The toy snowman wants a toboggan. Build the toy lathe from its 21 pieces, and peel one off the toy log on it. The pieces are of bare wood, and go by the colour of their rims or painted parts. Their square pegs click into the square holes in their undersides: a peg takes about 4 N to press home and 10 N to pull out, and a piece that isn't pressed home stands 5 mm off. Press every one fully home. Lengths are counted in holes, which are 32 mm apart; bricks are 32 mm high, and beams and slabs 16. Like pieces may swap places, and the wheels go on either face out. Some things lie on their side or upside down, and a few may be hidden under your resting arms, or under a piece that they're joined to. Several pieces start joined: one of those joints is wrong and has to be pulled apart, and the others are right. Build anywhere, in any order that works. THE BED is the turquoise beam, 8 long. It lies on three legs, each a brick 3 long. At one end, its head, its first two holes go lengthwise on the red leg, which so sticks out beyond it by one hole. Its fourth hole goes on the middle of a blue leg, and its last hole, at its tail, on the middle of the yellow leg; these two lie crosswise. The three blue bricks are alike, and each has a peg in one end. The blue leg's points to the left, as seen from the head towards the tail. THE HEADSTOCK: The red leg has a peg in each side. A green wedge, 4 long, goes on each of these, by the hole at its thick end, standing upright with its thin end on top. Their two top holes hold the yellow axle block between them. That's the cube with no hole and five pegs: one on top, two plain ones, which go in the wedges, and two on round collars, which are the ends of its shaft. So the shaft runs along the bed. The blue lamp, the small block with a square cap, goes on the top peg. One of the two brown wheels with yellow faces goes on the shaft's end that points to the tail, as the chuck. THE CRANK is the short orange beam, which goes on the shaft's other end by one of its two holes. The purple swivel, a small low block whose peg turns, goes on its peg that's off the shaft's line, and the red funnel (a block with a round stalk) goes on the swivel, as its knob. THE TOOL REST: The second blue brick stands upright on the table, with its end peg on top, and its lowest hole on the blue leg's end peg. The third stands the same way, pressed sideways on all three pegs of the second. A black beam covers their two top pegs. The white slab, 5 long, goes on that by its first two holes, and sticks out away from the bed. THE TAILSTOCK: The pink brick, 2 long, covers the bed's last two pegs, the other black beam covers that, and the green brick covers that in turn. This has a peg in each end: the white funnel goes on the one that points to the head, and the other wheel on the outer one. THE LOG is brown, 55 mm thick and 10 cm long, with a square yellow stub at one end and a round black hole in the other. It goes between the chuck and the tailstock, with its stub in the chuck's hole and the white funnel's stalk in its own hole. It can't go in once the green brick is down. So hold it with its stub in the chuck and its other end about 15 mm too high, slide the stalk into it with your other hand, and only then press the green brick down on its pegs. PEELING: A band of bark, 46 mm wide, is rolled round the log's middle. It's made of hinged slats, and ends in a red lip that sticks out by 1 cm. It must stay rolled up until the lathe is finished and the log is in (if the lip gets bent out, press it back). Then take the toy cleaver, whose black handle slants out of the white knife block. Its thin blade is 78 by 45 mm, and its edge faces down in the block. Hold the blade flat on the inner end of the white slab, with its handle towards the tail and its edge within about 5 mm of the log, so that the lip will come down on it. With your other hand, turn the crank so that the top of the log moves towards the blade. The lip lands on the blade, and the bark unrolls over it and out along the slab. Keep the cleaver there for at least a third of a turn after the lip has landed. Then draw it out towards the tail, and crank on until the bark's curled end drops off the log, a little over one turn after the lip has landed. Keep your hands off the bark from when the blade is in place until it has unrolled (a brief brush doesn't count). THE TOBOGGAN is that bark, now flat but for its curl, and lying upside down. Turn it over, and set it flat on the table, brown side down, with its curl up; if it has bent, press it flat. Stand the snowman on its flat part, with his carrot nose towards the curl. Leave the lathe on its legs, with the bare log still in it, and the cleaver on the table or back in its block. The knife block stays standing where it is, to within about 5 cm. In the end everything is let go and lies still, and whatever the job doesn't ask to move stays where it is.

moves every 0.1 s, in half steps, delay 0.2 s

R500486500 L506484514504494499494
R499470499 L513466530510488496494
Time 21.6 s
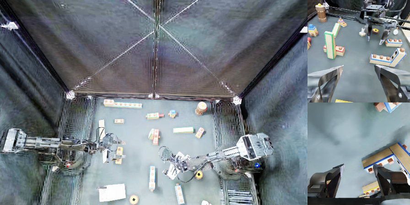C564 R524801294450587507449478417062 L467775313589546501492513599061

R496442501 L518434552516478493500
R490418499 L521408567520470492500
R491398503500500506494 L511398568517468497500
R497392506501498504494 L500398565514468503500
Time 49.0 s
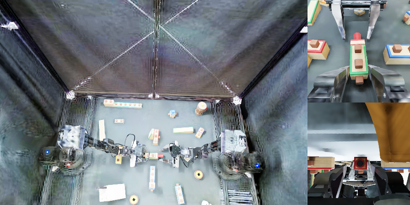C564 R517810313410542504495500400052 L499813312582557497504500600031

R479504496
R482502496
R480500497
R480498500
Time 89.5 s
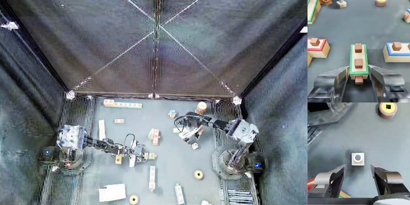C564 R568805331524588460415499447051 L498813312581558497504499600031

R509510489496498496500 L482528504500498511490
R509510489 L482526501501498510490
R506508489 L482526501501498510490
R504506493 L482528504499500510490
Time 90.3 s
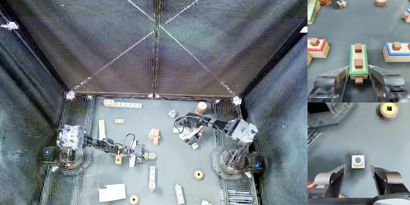C564 R569807330526587459415500447051 L498813312581558497505499600031

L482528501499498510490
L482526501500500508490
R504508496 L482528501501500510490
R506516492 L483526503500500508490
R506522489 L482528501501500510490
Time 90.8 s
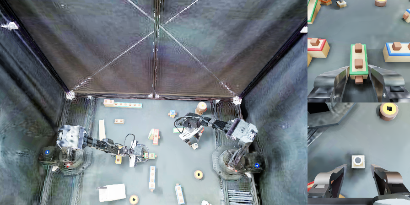C564 R569807330526587458416500446051 L498813312581558497504499600031

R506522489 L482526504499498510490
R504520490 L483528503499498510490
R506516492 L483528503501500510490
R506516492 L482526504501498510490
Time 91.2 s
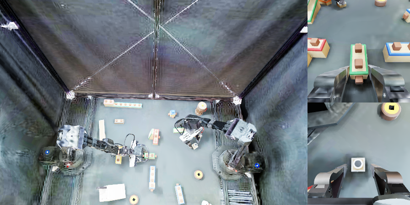C564 R570810328526587458416500446051 L498813312581558497504499600031

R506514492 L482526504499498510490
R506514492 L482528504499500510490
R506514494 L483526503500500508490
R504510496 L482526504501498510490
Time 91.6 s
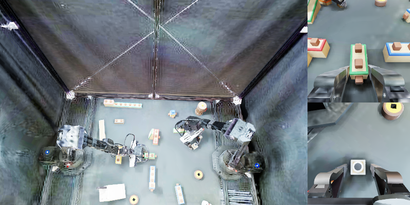C564 R571813327526587458416500446051 L498813312581558497504499600031

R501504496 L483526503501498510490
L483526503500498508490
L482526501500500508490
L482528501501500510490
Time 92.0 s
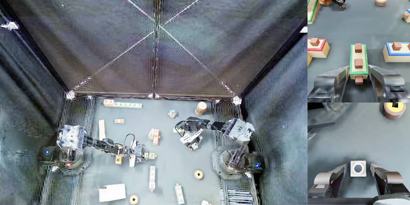C564 R572814326526587458416500446051 L498813312581558497504499600031

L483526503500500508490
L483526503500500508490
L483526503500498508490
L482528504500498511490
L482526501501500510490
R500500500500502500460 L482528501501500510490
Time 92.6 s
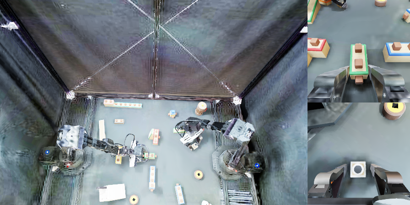C564 R572814326526587458416500446051 L498813312581558497504499600031

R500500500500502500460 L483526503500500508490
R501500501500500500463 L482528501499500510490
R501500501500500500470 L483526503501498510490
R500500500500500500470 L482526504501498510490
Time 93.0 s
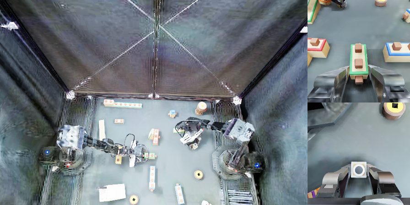C564 R572814326526587458416500446030 L498813312581558497504499600031

R501500501500500500470 L483526503500500508490
L482526501500500508490
L482528504499500510490
L483526503499500510490
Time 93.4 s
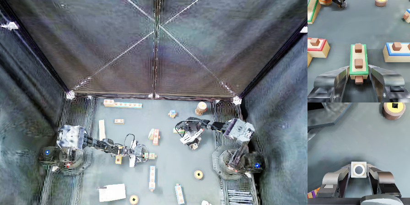C564 R572814326526587458416500446030 L498813312581558497504499600031

L482528504501498510490
L482528504501498510490
L483526503501498510490
L482528501499500510490
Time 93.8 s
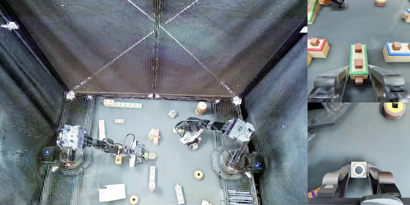C564 R572814326526587458416499446030 L498813312581558497504499600031

L482528504499500510490
L483526503500500508490
L482526504501498510490
L482528504500498511490
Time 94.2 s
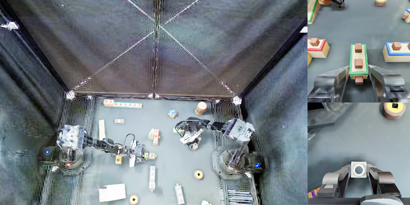C564 R572814326526587458416499446030 L498813312581558497505499600031

L483526503500498508490
R500486500 L483526503500498508490
R499472499 L483528503501500510490
R497438503 L482528501501500510490
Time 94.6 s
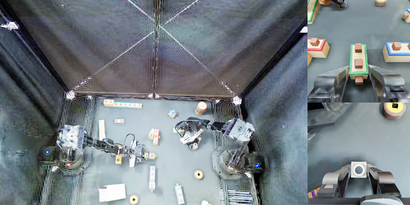C564 R572814326526587458416499446030 L498813312581558497504499600031

R493412504 L482528501501500510490
R472398500504496516490 L482528501501500510490
R453396490504490530490 L482528501501500510490
R425434475504480547490 L482528501501500510490
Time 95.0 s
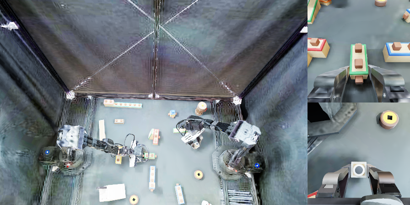C564 R572804325526586457416499446030 L498813312581558497504499600031

R407474463504472558490 L482528501499500510490
R394500458508472565490 L483526503500500508490
R393510454511474565490 L482528501501500510490
R396508454514476565490 L483526503501498510490
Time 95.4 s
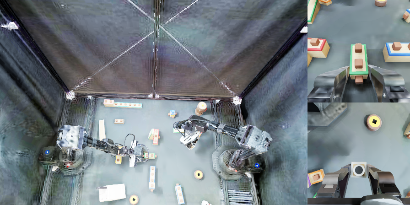C564 R560795321507592461427478435030 L498813312581558497504499600031

R396502454515476567490 L483526503500500508490
R398494457519480565490 L482528501501500510490
R401488460522484565490 L483526503500500508490
R410482465528486562490 L482528501499500510490
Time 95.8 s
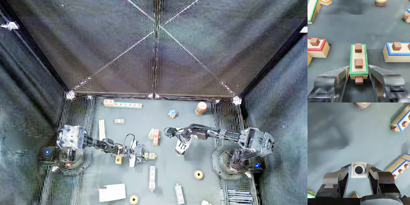C564 R543797313476592468452460422030 L498813312581558497504499600031

R415476471531490560490 L483526503499498510490
R431472481535494555490 L483526503501498510490
R441470488539498551490 L483526503501498510490
R458468500541502544490 L482528504499500510490
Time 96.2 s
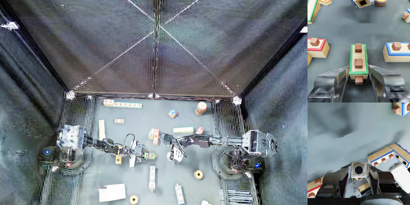C564 R528795307447582480475462411030 L498813312581558497504499600031

R467468507544504538490 L482528501499500510490
R484480518546510530490 L482528504501500510490
R496492527548512523490 L482526504501498510490
R503512528538514513490 L483526503500498508490
